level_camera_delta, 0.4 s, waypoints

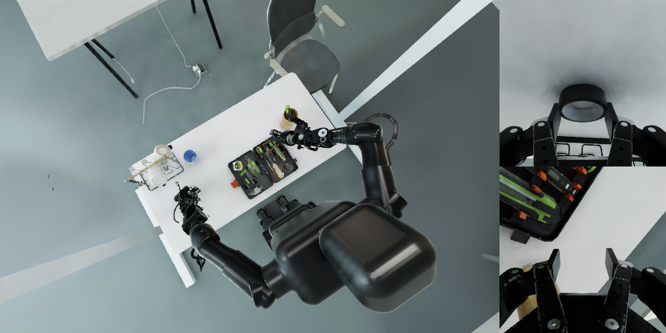R 137 1052 334, -40 84 38, -83 -50 24, 55. L -366 1158 23, -34 85 40, -76 0 -65, 51. Camera 1180, -1 99 15, 100 1 0

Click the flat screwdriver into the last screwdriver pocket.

R518481515492528520501 L501499500499500500481
